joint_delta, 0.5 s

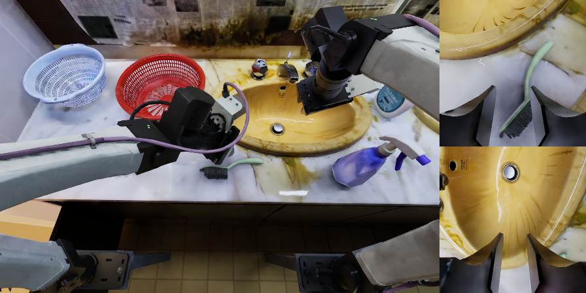R joints 15 102 90 -62 23 93, 392 -238 148, 35 -31 -88, -93 -21 -30, 29. L joints -45 99 60 -2 9 -1, 297 -29 89, 41 -65 -64, -78 -61 12, 43. Camera 51 -16 558, 46 1 -89, 1 -100 0

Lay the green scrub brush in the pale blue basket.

R500500500500500500501 L473546574364517616501
